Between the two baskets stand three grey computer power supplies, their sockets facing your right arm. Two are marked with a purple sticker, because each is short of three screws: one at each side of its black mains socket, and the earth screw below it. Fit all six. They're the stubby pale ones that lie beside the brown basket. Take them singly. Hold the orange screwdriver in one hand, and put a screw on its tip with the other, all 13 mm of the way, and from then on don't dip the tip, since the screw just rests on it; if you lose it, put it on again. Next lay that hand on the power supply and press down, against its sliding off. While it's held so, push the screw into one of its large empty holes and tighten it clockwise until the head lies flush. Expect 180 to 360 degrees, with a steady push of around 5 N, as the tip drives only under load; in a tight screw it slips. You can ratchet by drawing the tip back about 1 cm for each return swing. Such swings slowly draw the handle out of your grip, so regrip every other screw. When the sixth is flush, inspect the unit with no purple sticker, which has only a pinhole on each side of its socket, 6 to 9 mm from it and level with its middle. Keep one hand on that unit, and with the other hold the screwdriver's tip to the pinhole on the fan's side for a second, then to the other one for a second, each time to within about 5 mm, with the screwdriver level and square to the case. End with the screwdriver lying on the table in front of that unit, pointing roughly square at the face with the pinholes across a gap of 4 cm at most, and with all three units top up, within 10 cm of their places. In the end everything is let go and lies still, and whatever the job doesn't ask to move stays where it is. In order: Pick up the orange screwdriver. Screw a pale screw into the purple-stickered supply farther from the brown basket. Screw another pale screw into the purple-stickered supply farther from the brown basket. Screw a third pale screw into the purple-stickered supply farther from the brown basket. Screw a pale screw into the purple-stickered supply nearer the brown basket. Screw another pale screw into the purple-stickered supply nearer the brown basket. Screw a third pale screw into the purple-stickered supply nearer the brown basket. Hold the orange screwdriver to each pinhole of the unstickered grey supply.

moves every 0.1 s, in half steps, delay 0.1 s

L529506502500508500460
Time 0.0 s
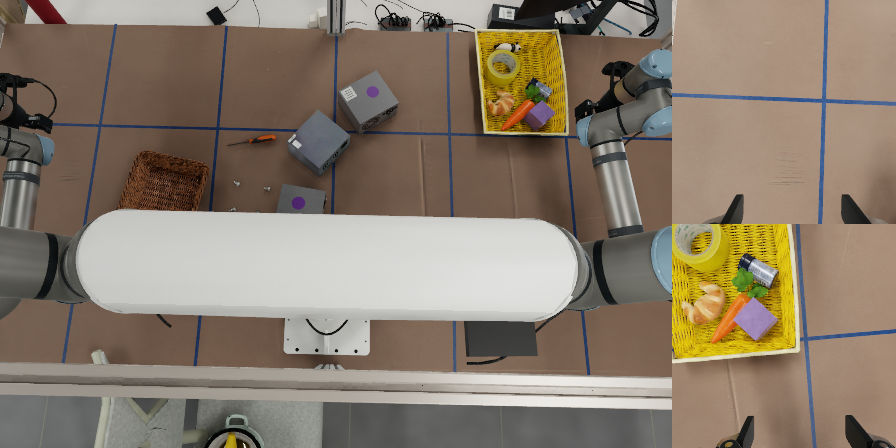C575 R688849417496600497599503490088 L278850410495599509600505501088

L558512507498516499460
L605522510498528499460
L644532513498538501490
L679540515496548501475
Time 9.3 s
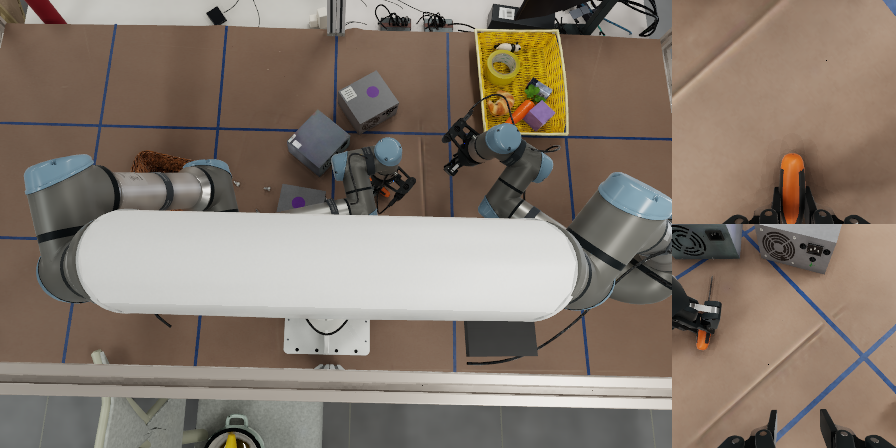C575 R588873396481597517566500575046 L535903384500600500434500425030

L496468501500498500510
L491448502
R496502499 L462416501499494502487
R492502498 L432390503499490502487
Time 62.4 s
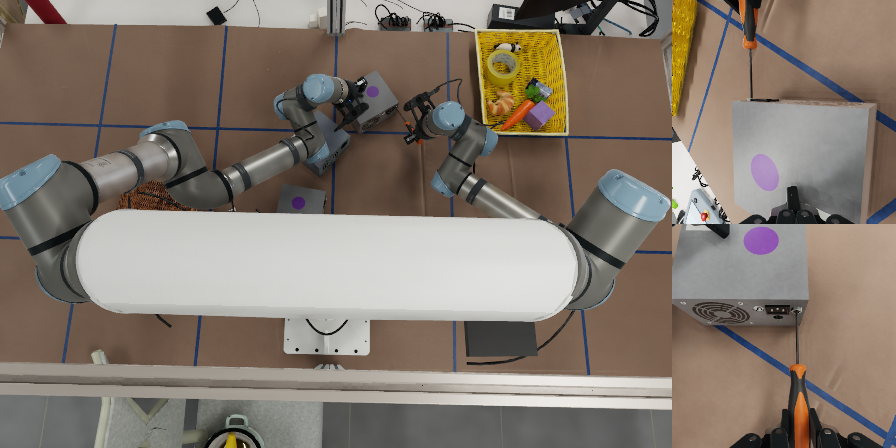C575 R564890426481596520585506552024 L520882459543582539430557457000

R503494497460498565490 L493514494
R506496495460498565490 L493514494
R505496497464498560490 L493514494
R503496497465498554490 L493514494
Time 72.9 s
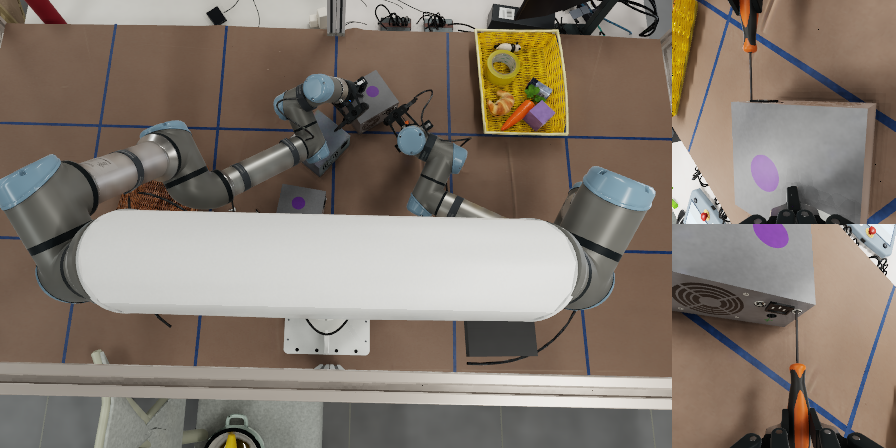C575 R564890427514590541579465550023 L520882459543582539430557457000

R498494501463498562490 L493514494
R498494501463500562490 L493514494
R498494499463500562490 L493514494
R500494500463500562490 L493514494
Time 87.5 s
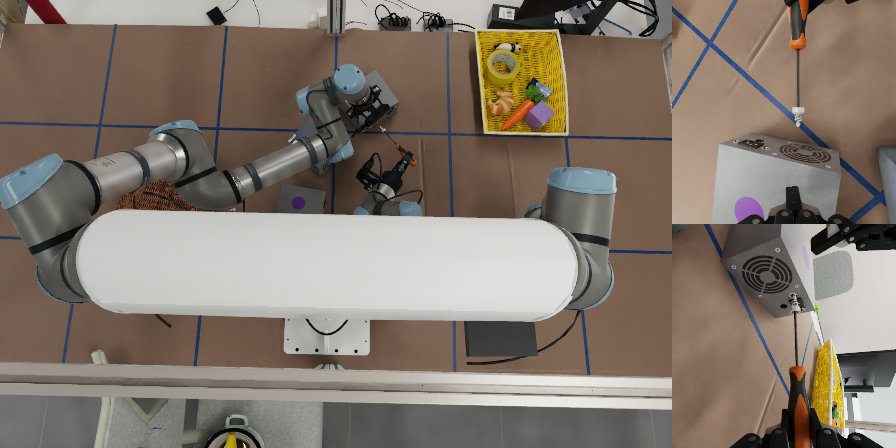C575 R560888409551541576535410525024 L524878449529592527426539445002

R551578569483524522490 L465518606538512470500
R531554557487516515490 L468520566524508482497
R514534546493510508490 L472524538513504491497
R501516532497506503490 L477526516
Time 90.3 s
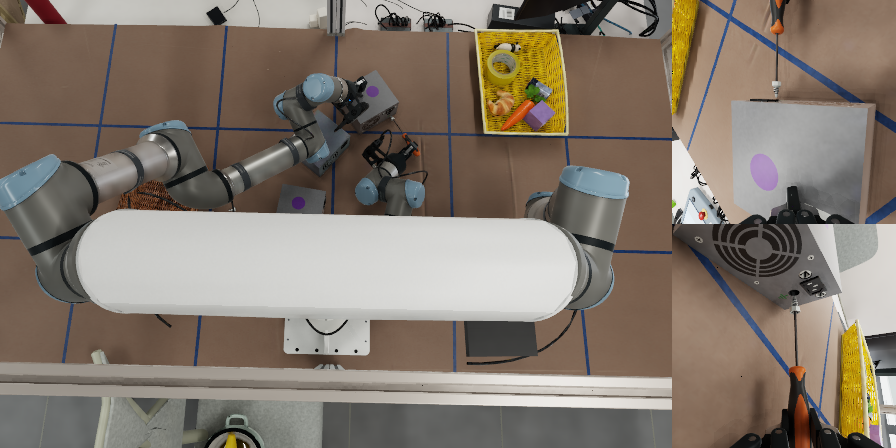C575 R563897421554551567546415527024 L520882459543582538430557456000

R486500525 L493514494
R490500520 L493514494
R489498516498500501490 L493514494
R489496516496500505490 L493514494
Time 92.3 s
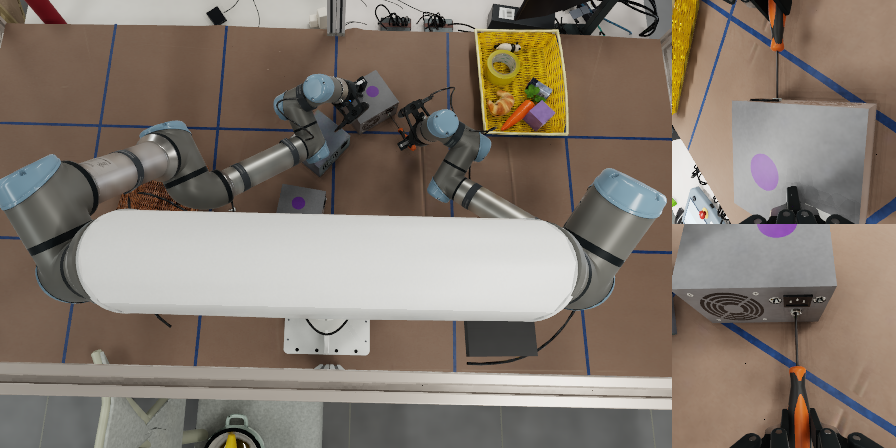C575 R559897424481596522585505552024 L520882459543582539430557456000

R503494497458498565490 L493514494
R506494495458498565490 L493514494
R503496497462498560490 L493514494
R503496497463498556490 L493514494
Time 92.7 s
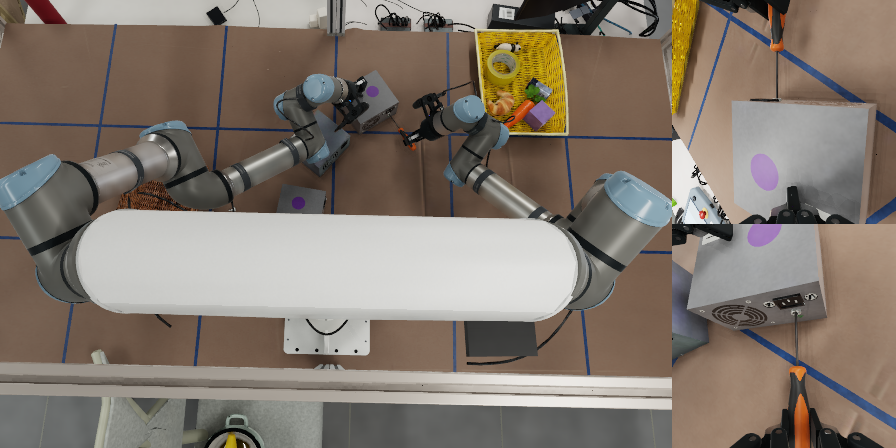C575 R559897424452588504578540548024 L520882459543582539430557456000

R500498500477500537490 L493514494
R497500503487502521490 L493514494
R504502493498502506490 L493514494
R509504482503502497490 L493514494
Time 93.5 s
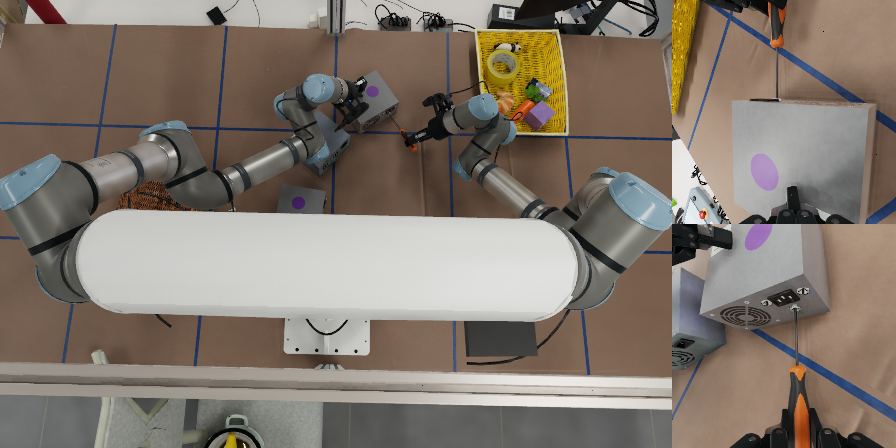C575 R559897422447585502576546546024 L520882459543582539430557456000

R517494491547496420490 L493514494
R514494494547498420490 L493514494
R509494497548498422490 L493514494
R507494498547498424490 L493514494
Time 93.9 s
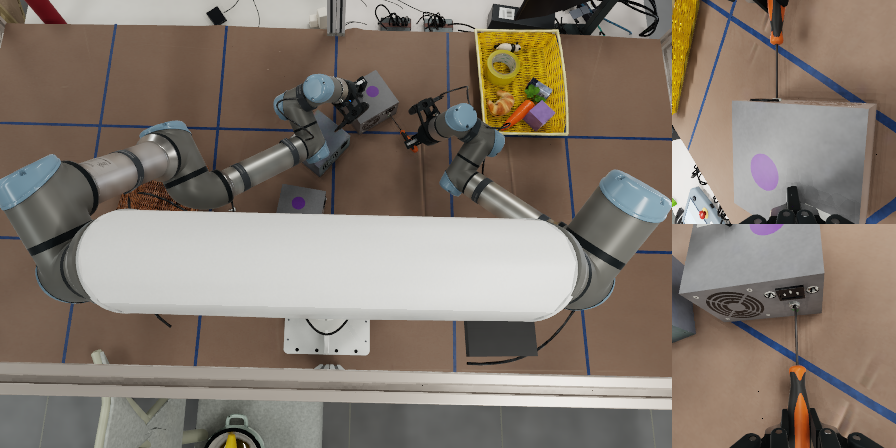C575 R561897422473595517584515552024 L520882459543582539430557456000

R502494499547498426490 L493514494
R500494500547498426490 L493514494
R498494501547498426490 L493514494
R496492501547498426490 L493514494
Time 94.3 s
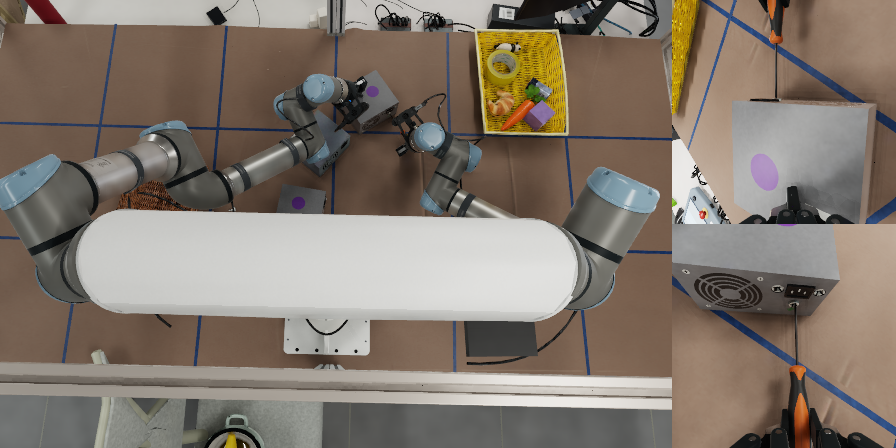C575 R561897422503593536583478551024 L520882459543582539430557456000

R496492501549498427490 L493514494
R494492500549498427490 L493514494
R492492500548498429490 L493514494
R494496498547498426490 L493514494
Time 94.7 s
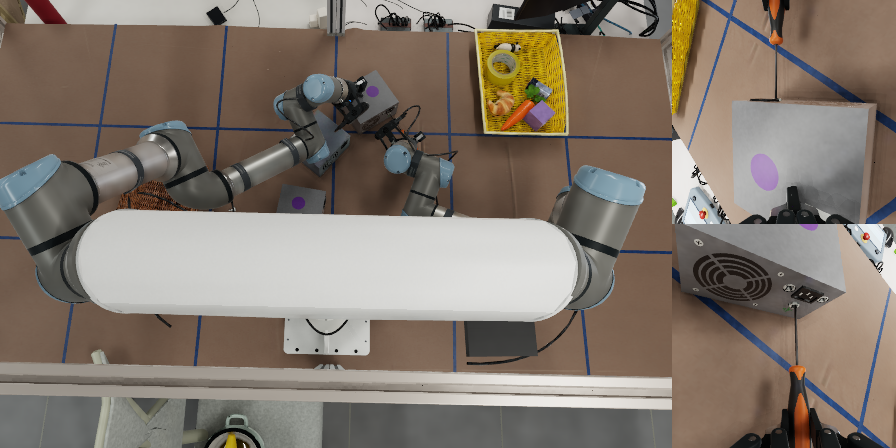C575 R561897423530579553571444543024 L520882459543582539430557456000

R493496502543498431490 L493514494
R494498507540498437490 L493514494
R492498512528498456490 L493514494
R491498518519500472490 L493514494
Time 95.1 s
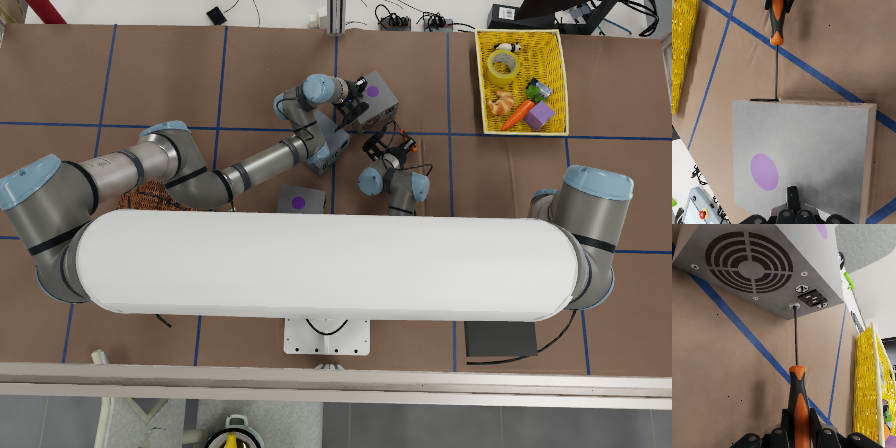C575 R561897423550557566551420531024 L520882459543582539430557456000

R489498516507502492490 L493514494
R490498512498502506490 L493514494
R491498508487502521490 L493514494
R493498504479500536490 L493514494
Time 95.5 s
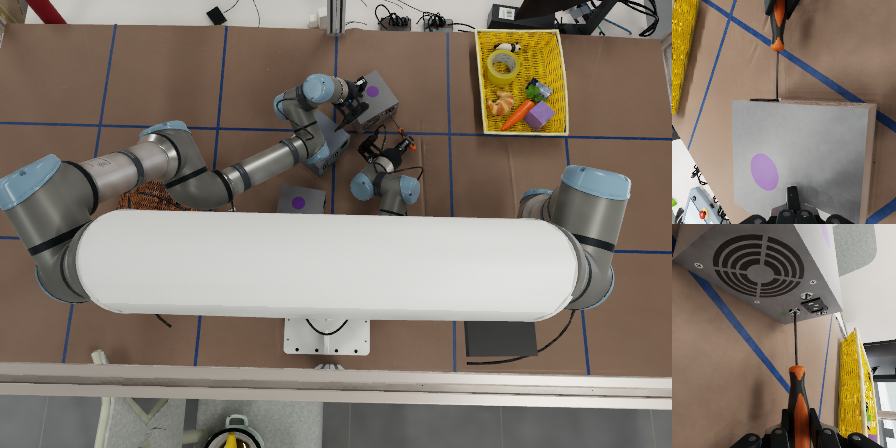C575 R560897425554550568545415527024 L520882459543582539430557456000

R491496502468498551490 L493514494
R487492500460496565490 L493514494
R489492501458496571490 L493514494
R489492501456496571490 L493514494
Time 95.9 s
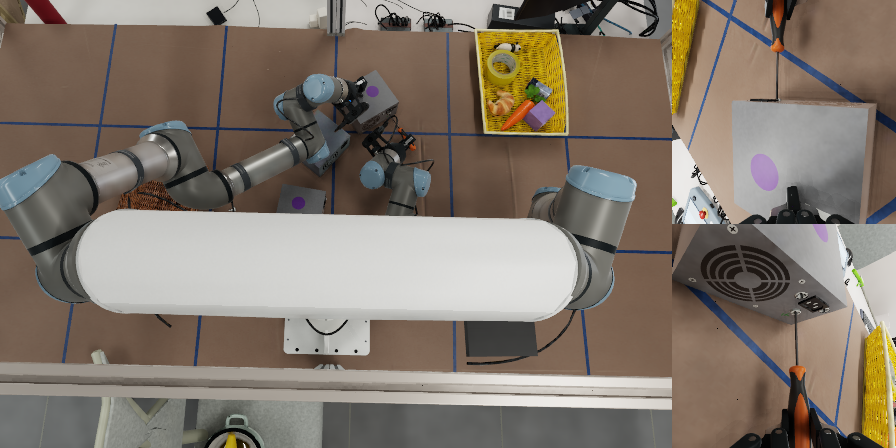C575 R560897425543567560560429536024 L520882459543582539430557456000

R491492502458498571490 L493514494
R492492500459498569490 L493514494
R492492500459498567490 L493514494
R494492500459498567490 L493514494
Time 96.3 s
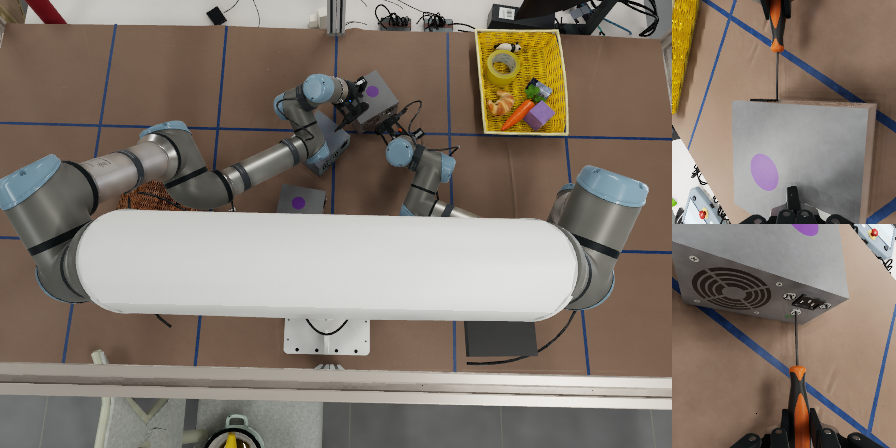C575 R559897425520586546577457547024 L520882459543582539430557456000

R494492500459498567490 L493514494
R498492501459498567490 L493514494
R498492499459500567490 L493514494
R500492500460500565490 L493514494
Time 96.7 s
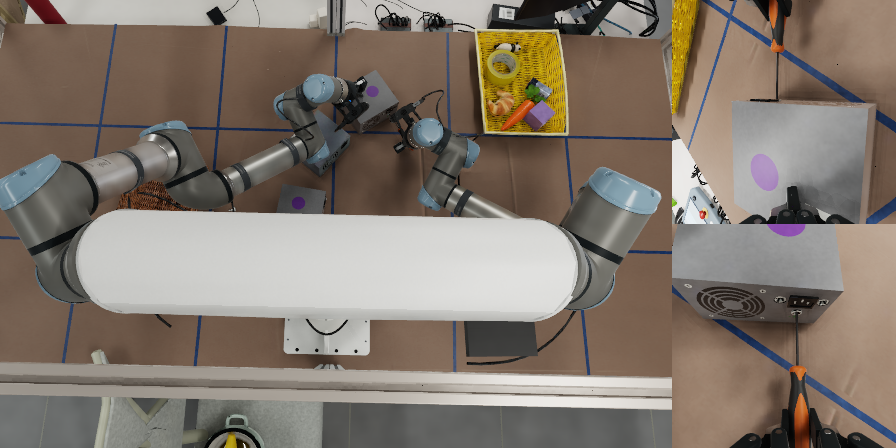C575 R559897424494595530585488552024 L520882459543582539431557456000

R502492499460500565490 L493514494
R502494499458498565490 L493514494
R505494497458498565490 L493514494
R506494495458498565490 L493514494
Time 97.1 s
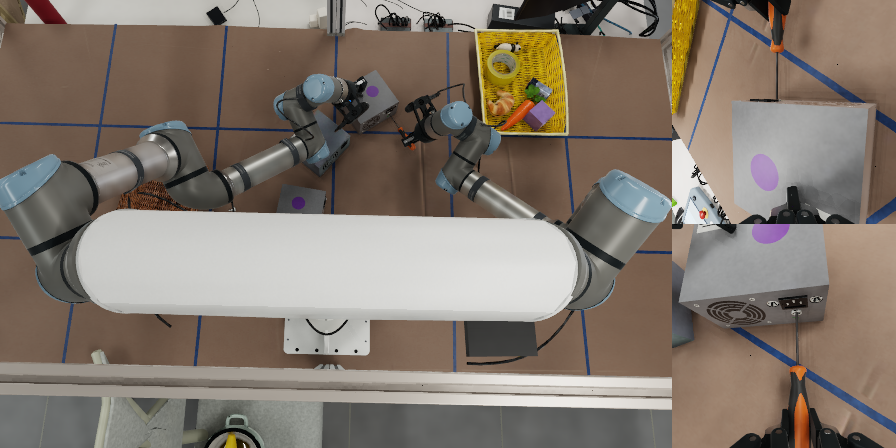C575 R559897424465593512582525551024 L520882459543582539431557456000

R505496497462498560490 L493514494
R505496497463498554490 L493514494
R500498500477500537490 L493514494
R497500503487502521490 L493514494
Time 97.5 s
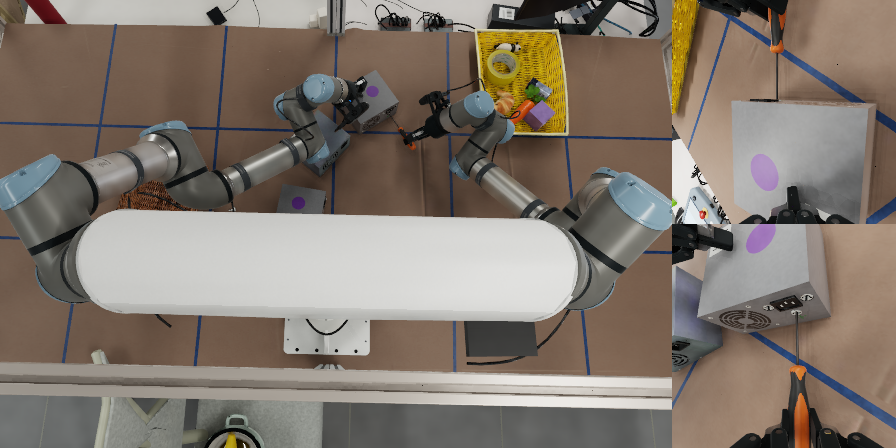C575 R558897424445583499574549546024 L520882459543582539431557456000

R497500503495502509490 L493514494
R497502503 L493514494
R499500504 L493514494
R499500504 L493514494
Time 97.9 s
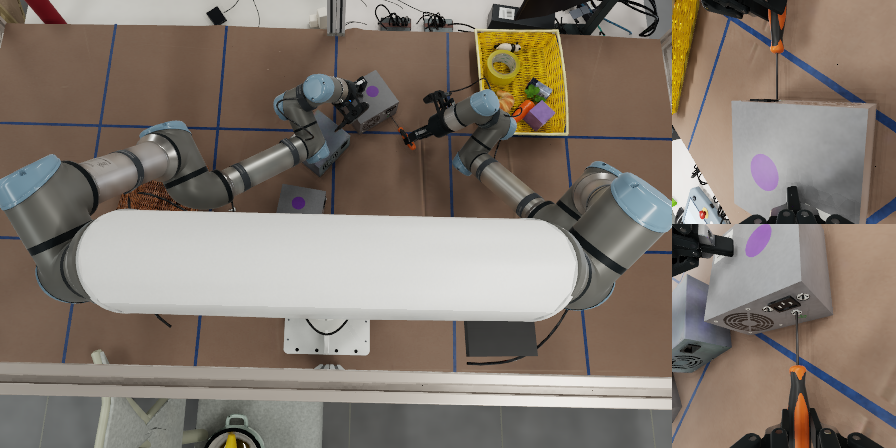C575 R558897424440580496571556543024 L520882459543582539431557456000

R499500504 L493514494
R499500504 L493514494
R499500504 L493514494
R499500504 L493514494
R499500504 L493514494
R499500504 L493514494
R499500504 L493514494
R499500504 L493514494
R499500504 L493514494
R506502493503500497490 L493514494
R511504483507498496490 L493514494
R514502481516498482490 L493514494
R516502480524496468490 L493514494
R518498482535496446490 L493514494
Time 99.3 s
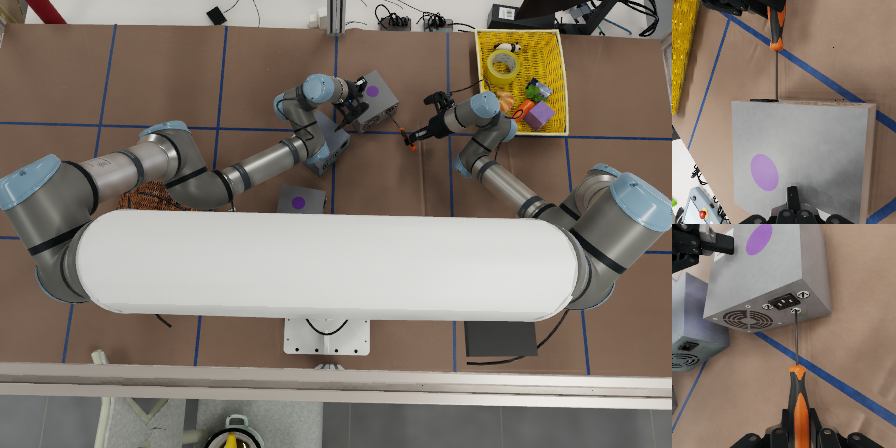C575 R559897423442581499572553545024 L520882459543582539431557456000

R521494485542496427490 L493514494
R517494491547496420490 L493514494
R512494493549496419490 L493514494
R509494497548498420490 L493514494
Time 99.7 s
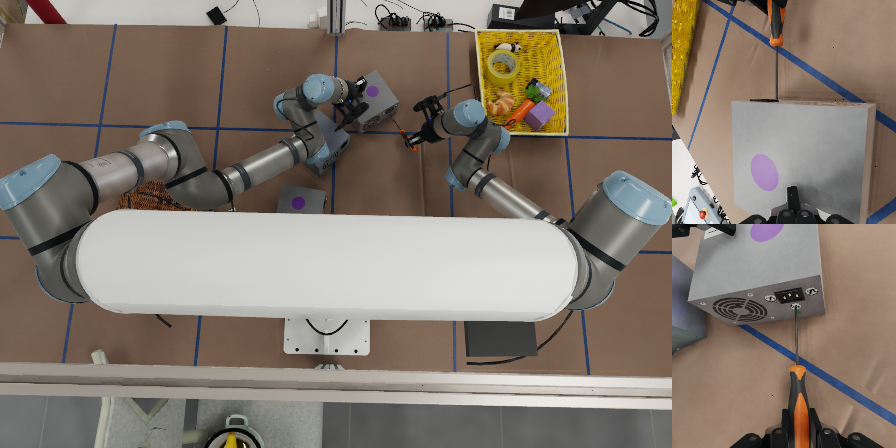C575 R560897423464593513582524552024 L520882459543582539431557456000

R505494497547498424490 L493514494
R502494499547498426490 L493514494
R498494499547498426490 L493514494
R496492499548498429490 L493514494
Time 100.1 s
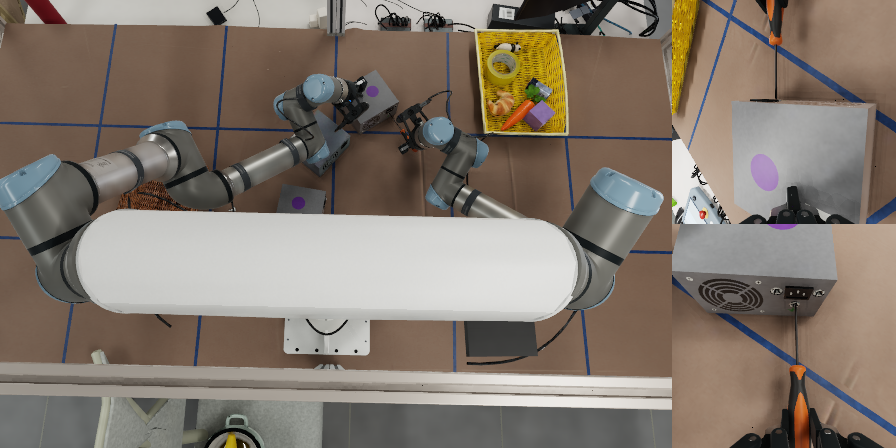C575 R561897423495595532583486553024 L520882459543582539431557456000

R494492498549498427490 L493514494
R494494498548498429490 L493514494
R492494498549498427490 L493514494
R492494498546498428490 L493514494
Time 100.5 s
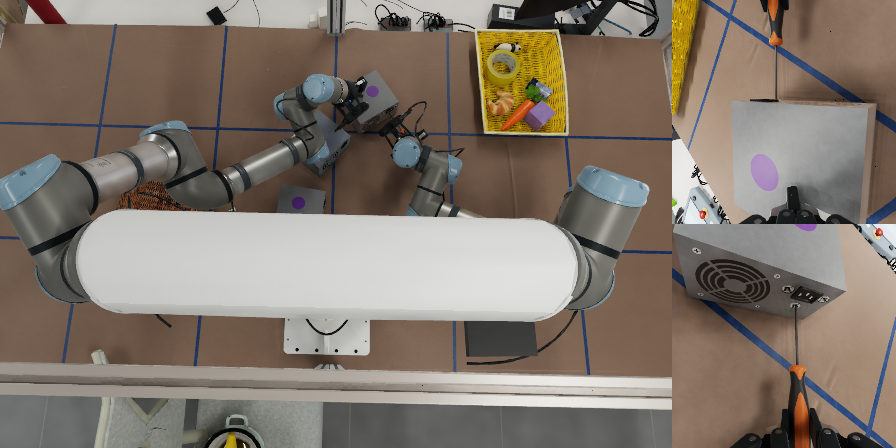C575 R561897423523584550574452547024 L520882459543582539431557456000

R492496498547498426490 L493514494
R493498502543498431490 L493514494
R494500505540498437490 L493514494
R492498512528498456490 L493514494
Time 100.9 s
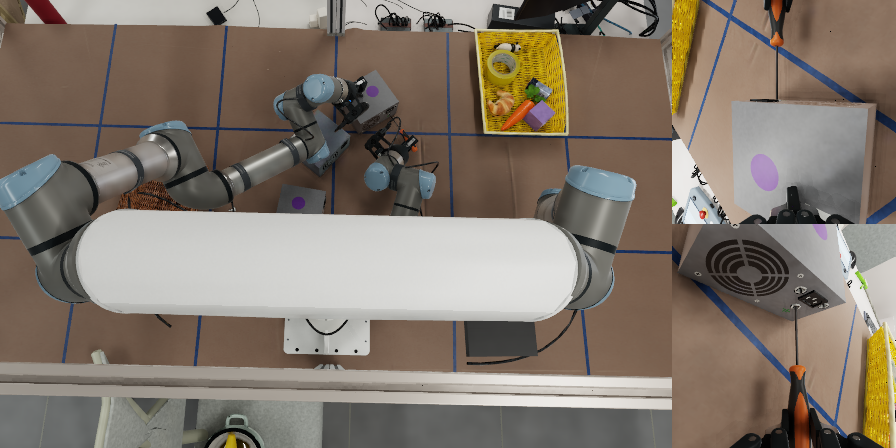C575 R561896423547559565552422534024 L520882459543582539431557456000

R491498518519500472490 L493514494
R489498516507502492490 L493514494
R490500512496502505490 L493514494
R492500506487502521490 L493514494
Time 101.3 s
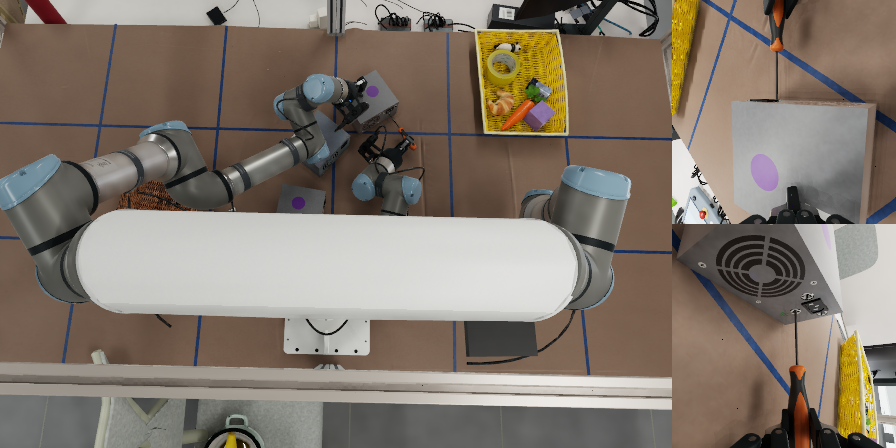C575 R560896425553550569543414528024 L520882459543582539431557456000

R493498504477500535490 L493514494
R491496502468498551490 L493514494
R487492500460496565490 L493514494
R489492501458496571490 L493514494
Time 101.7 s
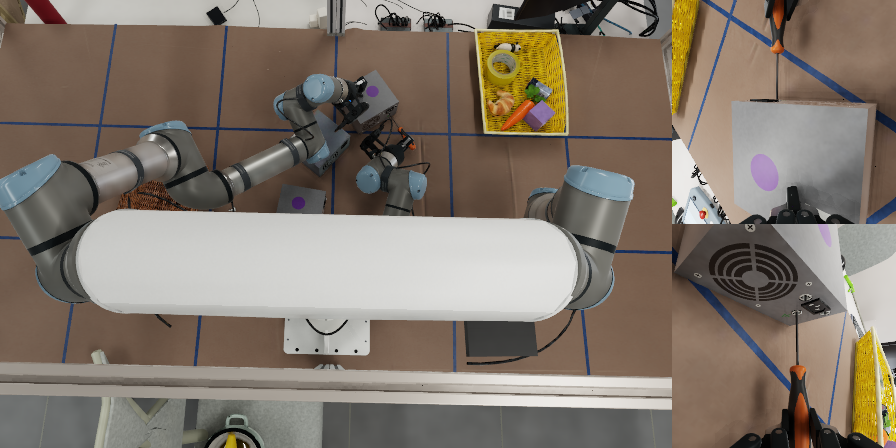C575 R560897425545564562556426536024 L520882459543582539431557456000

R489492501458496571490 L493514494
R491490502459498569490 L493514494
R491490502459498569490 L493514494
R494490500459498567490 L493514494
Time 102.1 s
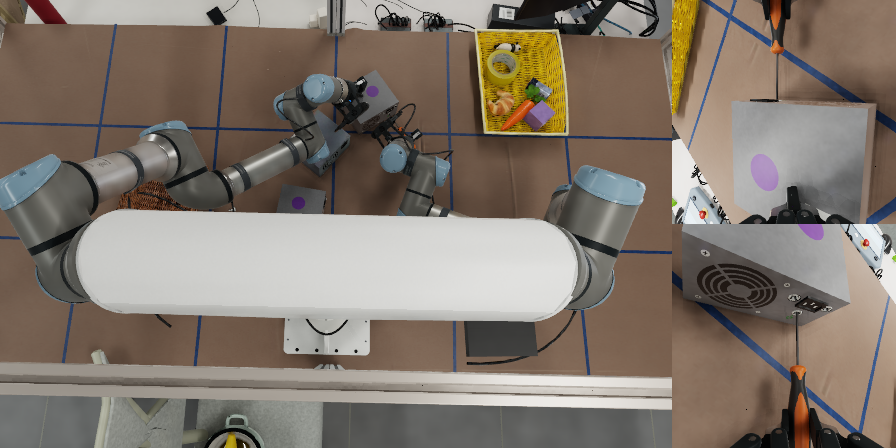C575 R559897425525582551572449547024 L520882459543582539431557456000

R494490500459498567490 L493514494
R496490501459498567490 L493514494
R498492501459498567490 L493514494
R498492499457498567490 L493514494
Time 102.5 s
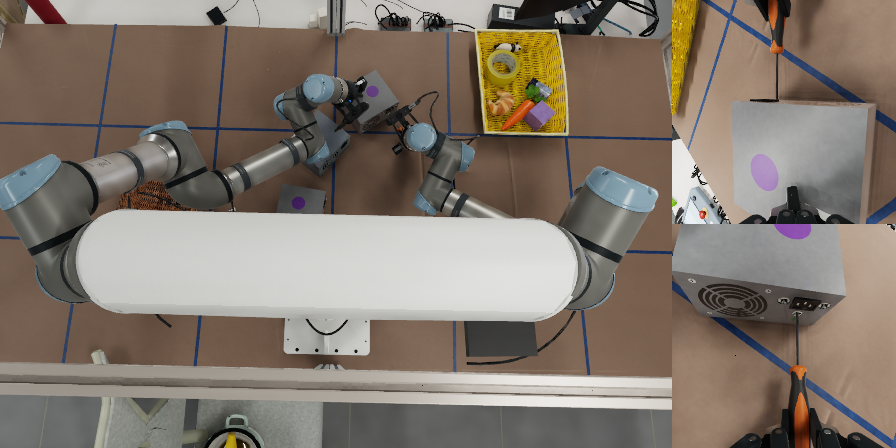C575 R559897425500594535582480553024 L520882459543582539431557456000

R500492500457498567490 L493514494
R500494500458498565490 L493514494
R502494499458500565490 L493514494
R503494497458500565490 L493514494
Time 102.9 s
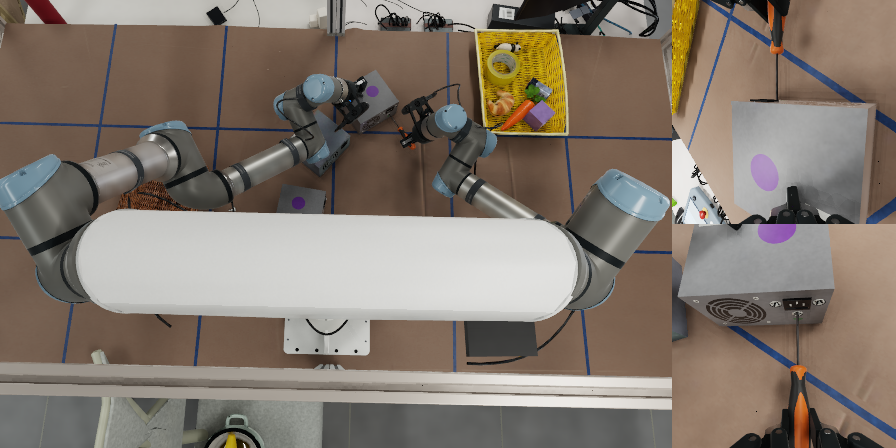C575 R559897425474595518583513554024 L520882459543582539431557456000

R506494495458500565490 L493514494
R505494497462498560490 L493514494
R504496499463498554490 L493514494
R501498502477500537490 L493514494
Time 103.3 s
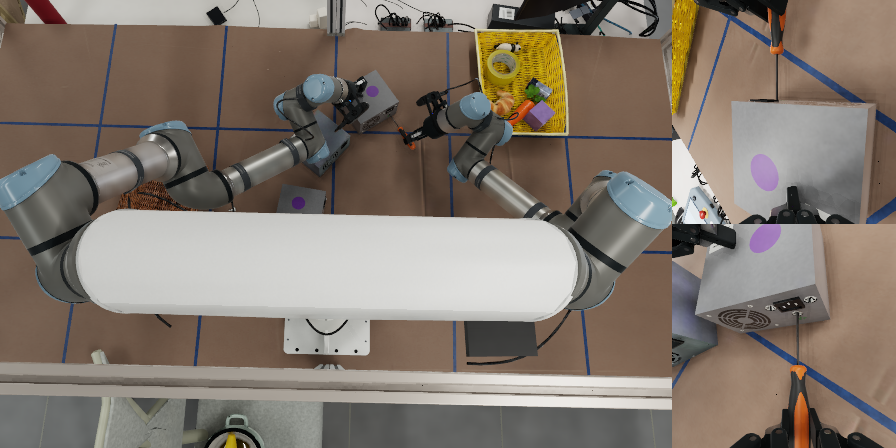C575 R558896425449586502576544549024 L520882459543582539431557456000

R496500505487500521490 L493514494
R496500505495502509490 L493514494
R496500505 L493514494
R496500505 L493514494
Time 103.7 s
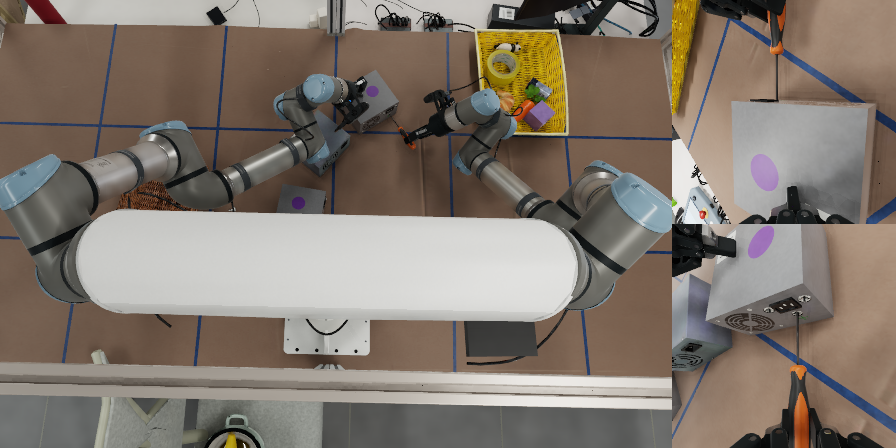C575 R558896425439579496570556545024 L520882459543582539431557456000

R496500505 L493514494
R496500505 L493514494
R497500503 L493514494
R497500503 L493514494
R497500503 L493514494
R497498503 L493514494
L493514494
L493514494
L493514494
L493514494
R509498482 L493508494
R521498463 L494504492
R529488450503500497490 L486488485497498503500
R532480441504500493490 L477472481495496503500
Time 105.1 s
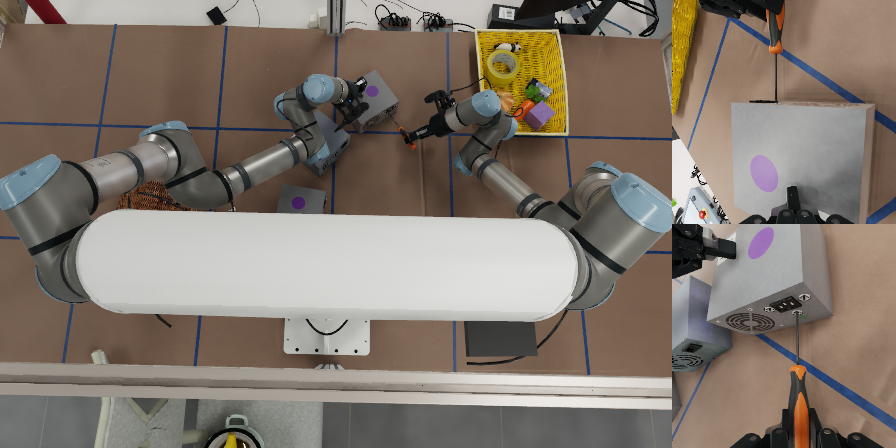C575 R559896424439579497570556545023 L520882459542582539430557456000

R528446448513498479490 L443464454491484503527
R522414454518498466490 L413454428486474504527
R518402459523496457490 L370466395480462505527
R517400463527496450490 L337478367475452507526
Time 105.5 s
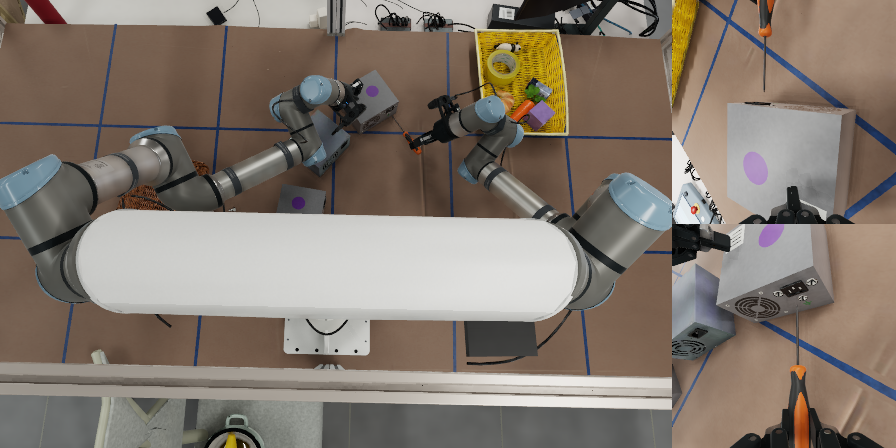C575 R562891418445583500574549547023 L514879454539584538432554450008

R516446467528496448490 L325490352473448507510
R515490471530496448490 L321494349473446507500
R513556470529496450490 L323494352473446507500
R510606472529496450490 L326494353473446507500
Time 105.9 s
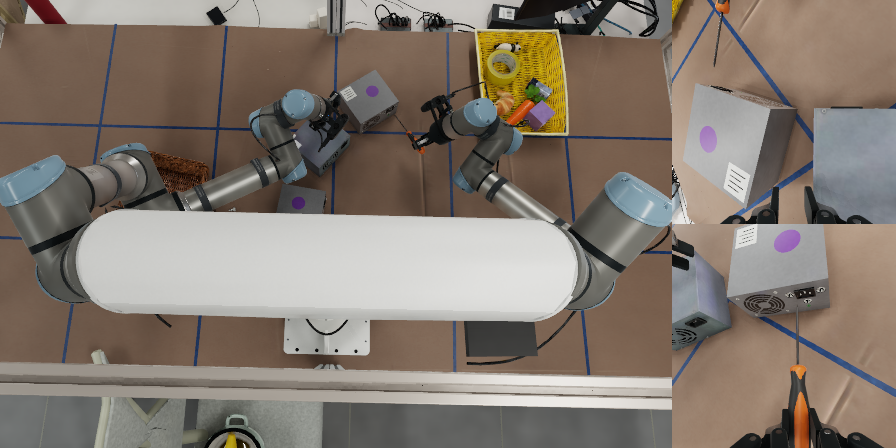C575 R564884414466593512582523553023 L492877435528590535445545429027

R507620475525498457490 L328496355473446507500
R506620479521498463490 L330498356473446507500
R505592485516498473490 L330504356473446507500
R503566490509500484490 L332512357473448507500
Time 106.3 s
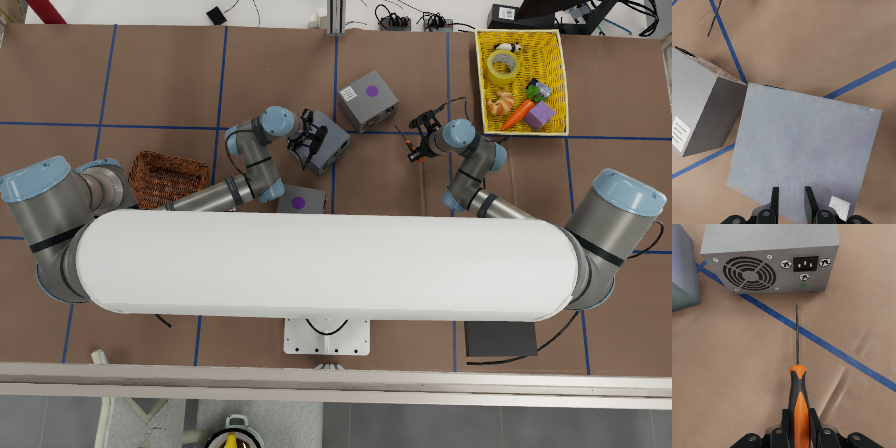C575 R565896412480596520583505555023 L474877420519593530459536416027

R502542494505500491490 L334522355473448507500
R501526498501500498490 L334532357473448507500
R501516498500500500515 L334538357473448507500
R498510499499500502515 L335542358471448506500
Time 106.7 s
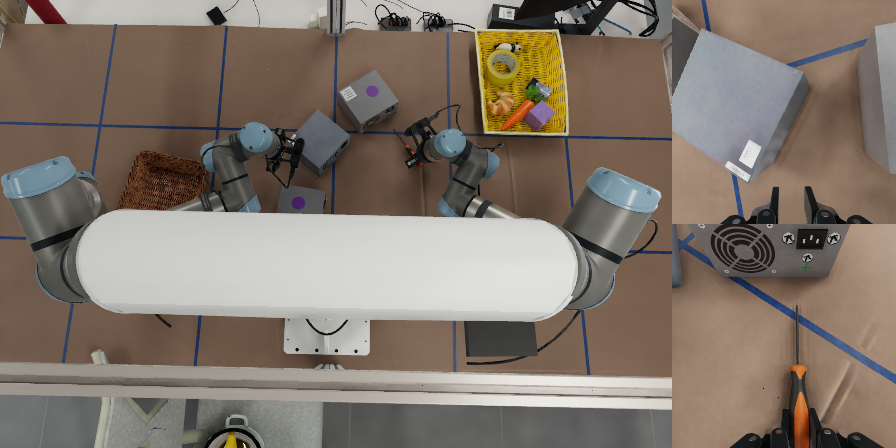C575 R565902411485596523583499555023 L454880402511597523478524406027

R498506499500500500515 L335542358471448506500
R499504498500500500515 L336542356471448506500
R499502498500500500510 L337542358473450507500
L341540361473450507500
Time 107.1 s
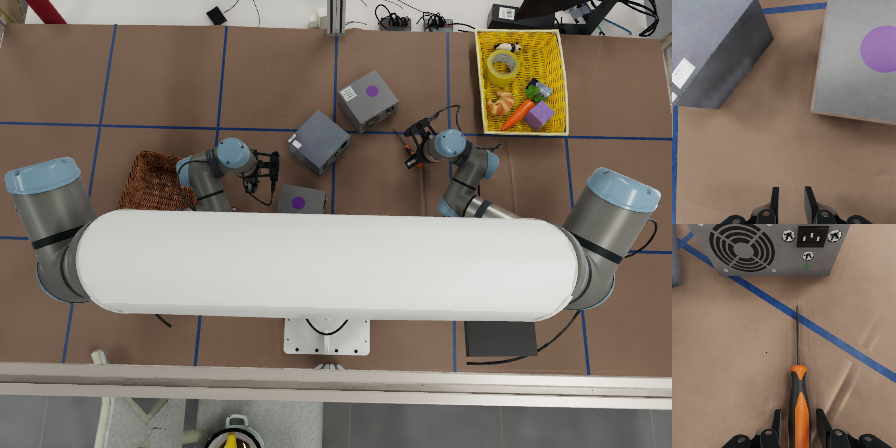C575 R565903411485596523583500555039 L434885385505599512499512401027

L358538375477456506500
L373536387480460505500
L405536418484470504500
L435534443489480501500
